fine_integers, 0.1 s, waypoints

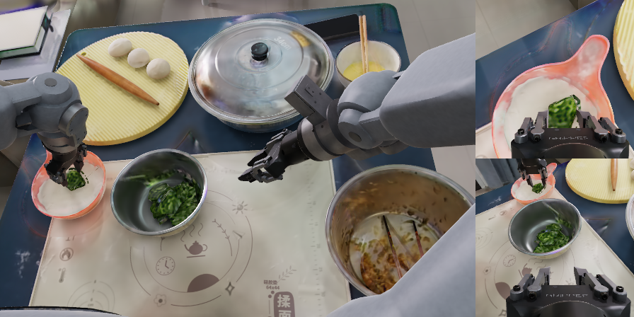R 420 -111 182, 18 66 -73, 90 -41 -15, 34. L 503 309 50, 10 34 -94, 89 -45 -7, 42. Camera -7 -197 856, 55 13 -82, 4 -99 -13
41984,-11064,18220,-21639,-12990,-7212,3445,50309,30892,5035,-24556,-14845,-3834,4238

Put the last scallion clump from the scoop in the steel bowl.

41999,-11064,18219,-21687,-12890,-7170,3550,50307,30853,5718,-24680,-14897,-3850,4022
